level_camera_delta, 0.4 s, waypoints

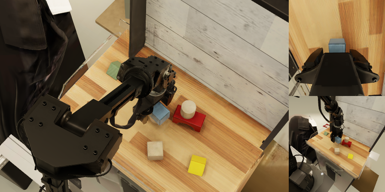R 19 801 335, -1 100 -1, 74 2 67, 55. Camera 849, 0 91 41, 100 0 0

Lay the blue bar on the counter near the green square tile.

R500500500500500500445
